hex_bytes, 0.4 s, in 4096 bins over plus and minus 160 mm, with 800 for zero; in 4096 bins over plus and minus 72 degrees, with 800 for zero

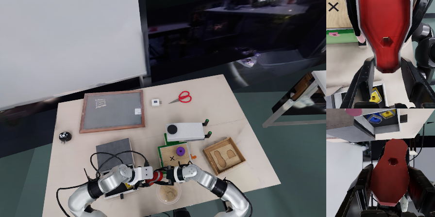R -23 877 158, -88 47 -1, 0 -1 -100, 43. L -59 903 145, 60 80 -4, 10 -13 -99, 34. Camera 1067, 1 87 50, 100 -1 0

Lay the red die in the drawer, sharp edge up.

7F97FE8038017FC7FE38D7F98028027FB7FE7FEC86
